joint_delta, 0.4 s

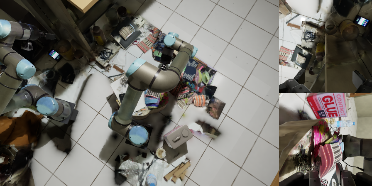R joints 76 -51 80 -61 -101 -96, 442 -331 86, -87 1 -50, -50 1 87, 32. L joints 71 -126 111 -104 -83 -15, 381 355 432, 49 -2 -87, 2 100 -2, 88. Camera -5 -314 1349, 22 7 -97, 30 -95 0

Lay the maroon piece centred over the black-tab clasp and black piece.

R496498555447497497500
